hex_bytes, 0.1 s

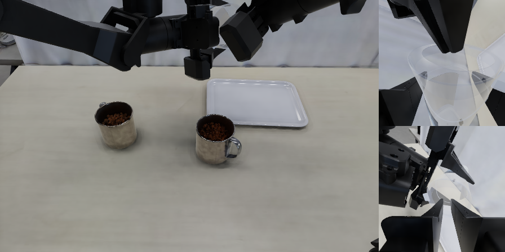R 85 201 459, -52 59 62, 60 -26 76, 12. L 73 224 511, 85 11 52, 8 94 -32, 69. Camera 465, 1 71 70, 100 -1 0

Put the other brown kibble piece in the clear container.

812805753800800800D858008008008008008006BD
